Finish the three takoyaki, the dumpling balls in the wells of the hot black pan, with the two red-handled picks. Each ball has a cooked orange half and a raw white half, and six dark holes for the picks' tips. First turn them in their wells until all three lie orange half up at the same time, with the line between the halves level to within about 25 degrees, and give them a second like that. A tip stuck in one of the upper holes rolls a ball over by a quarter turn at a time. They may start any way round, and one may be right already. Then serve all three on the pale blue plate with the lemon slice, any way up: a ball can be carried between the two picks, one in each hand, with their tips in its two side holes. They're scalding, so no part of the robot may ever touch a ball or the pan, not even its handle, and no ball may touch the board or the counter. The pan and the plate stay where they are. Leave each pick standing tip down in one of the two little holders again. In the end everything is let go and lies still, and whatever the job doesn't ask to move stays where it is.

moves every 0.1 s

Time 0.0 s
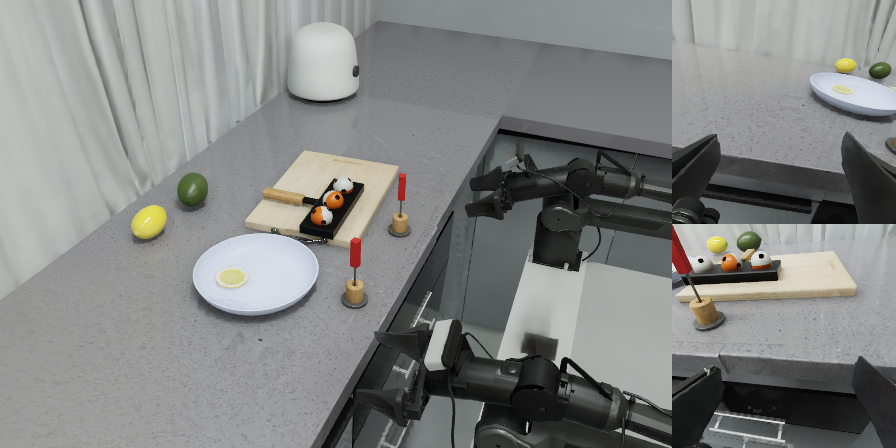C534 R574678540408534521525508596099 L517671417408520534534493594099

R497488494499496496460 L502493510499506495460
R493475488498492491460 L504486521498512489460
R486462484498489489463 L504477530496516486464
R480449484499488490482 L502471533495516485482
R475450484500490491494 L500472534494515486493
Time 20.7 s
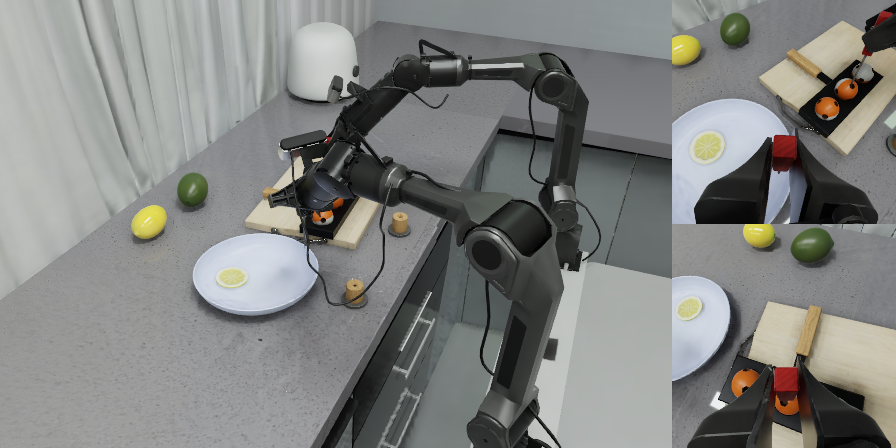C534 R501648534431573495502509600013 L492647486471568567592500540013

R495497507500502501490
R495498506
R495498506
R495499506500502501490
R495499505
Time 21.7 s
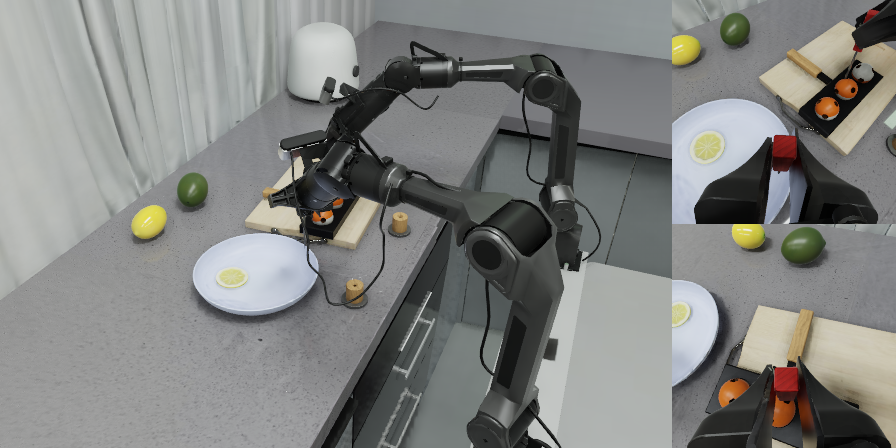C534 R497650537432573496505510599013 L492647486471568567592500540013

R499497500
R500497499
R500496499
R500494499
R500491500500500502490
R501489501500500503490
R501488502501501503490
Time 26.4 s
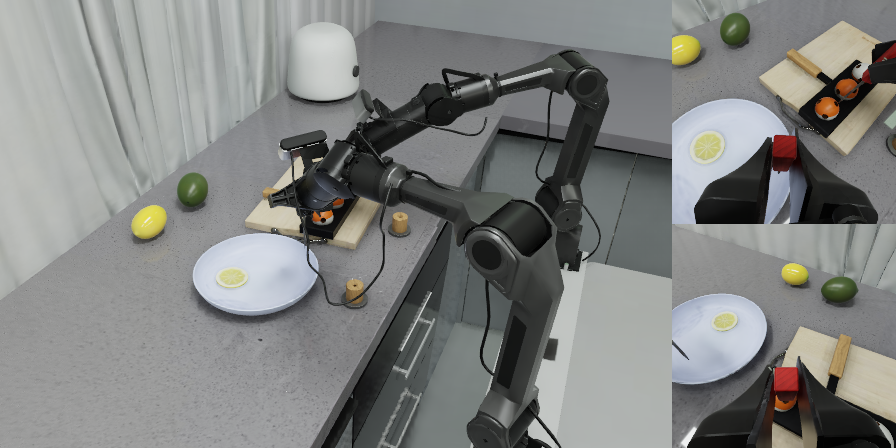C534 R504646519415552493490497599013 L492647486471568567592500540013

R500493497501499503490
R500495498
R500497499
hold
hold
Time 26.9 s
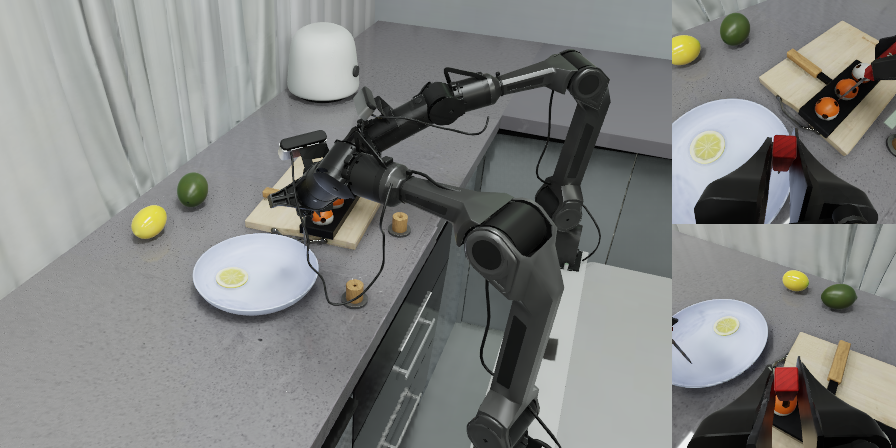C534 R504645518414550493490496599013 L492647486471568567592500540013

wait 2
R502498507500501499490
R503496513500503499490
R505496527500507495490
R506498539500511491490
R505499532501508492490
R505499533501508491490
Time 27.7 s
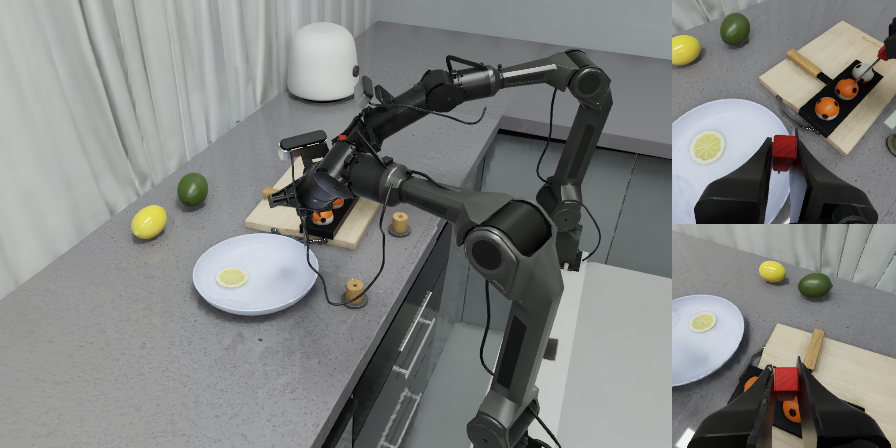C534 R506643528417556501499497600013 L492647486471568567592500540013

R506500537500509489490
R506501539500510488490
R505504538499510488490
R504508533499508488490
R503509529499507489490
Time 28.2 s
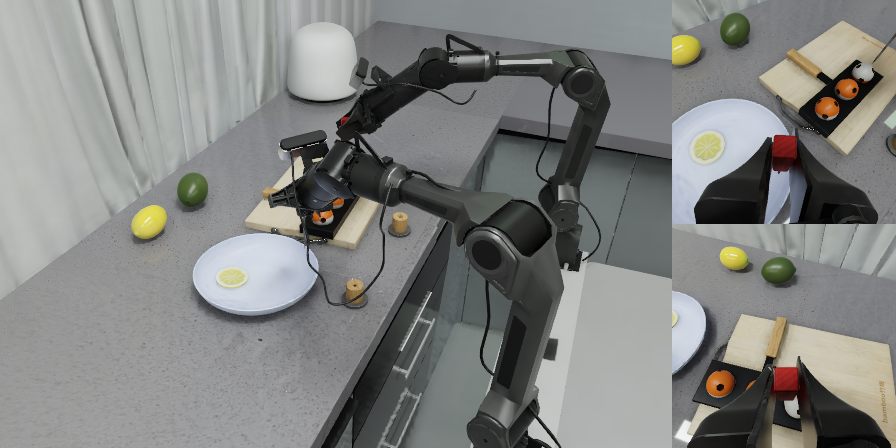C534 R508641542424565511512497599013 L492647486471568567592500540013

R503509521499505491490
R502510517499504492490
R502510515499503492490
R502510512499503493490
R501510505499501494490
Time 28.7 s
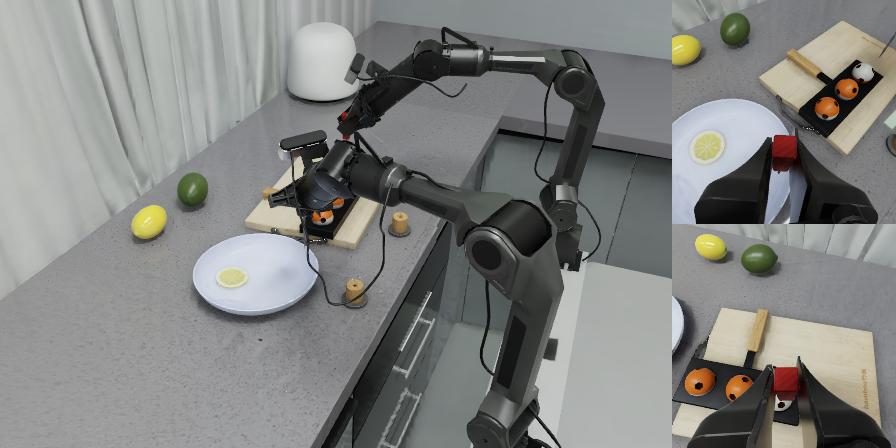C534 R509642548429569514517496599013 L492647486471568567592500540013

R500511499499499495490
R499511496499498495490
R499511493499498495490
R499511492499498495490
R499510494499498495490
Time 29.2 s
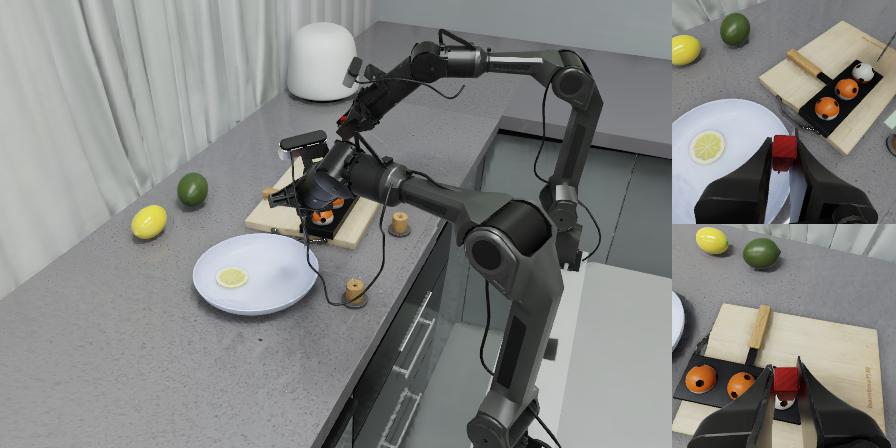C534 R508643546431571513515496599013 L492647486471568567592500540013

R500508497499499496490
R501507499499499496490
R501507499499499496490
R501507499499499496490
R501506499499500497490
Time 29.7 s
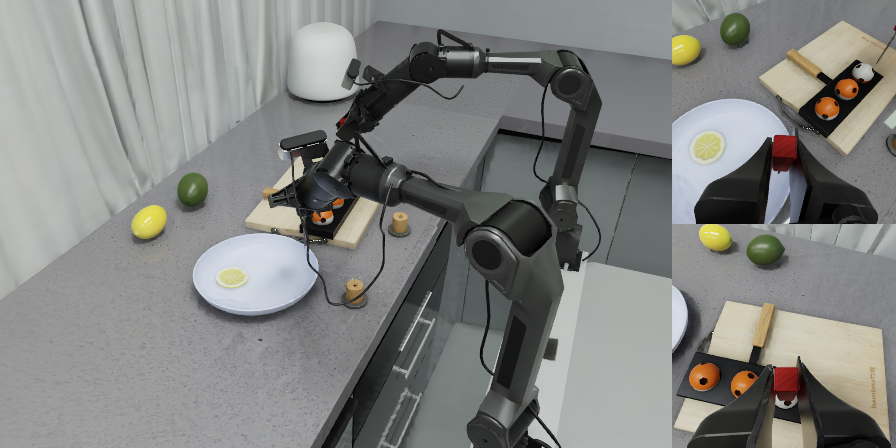C534 R508644546432572512514497599013 L492647486471568567592500540013

R501505500
R501504500
R500502500
hold
hold
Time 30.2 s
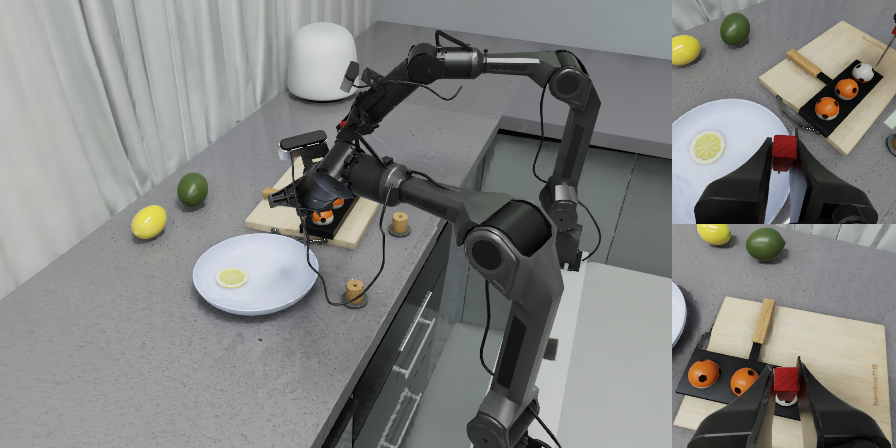C534 R508645546433573512514497599013 L492647486471568567592500540013

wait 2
R500503501500500499490
R499505501
R499506501
R498507501500500498490
R498508501
